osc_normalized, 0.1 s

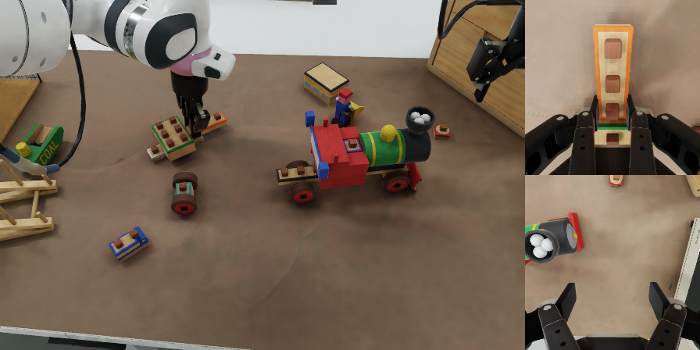R 519 -322 251, 0 -1 -100, 5 -100 1, 80. L 629 242 35, -7 12 -99, -82 -58 -1, 31. Camera -7 -2 703, 61 9 -79, 9 -100 -4

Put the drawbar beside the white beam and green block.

[0.000, 0.000, 0.000, 0.000, 0.000, 0.000, -0.82, 0.001, -0.003, -0.020, 0.000, 0.000, 0.000, 1.00]
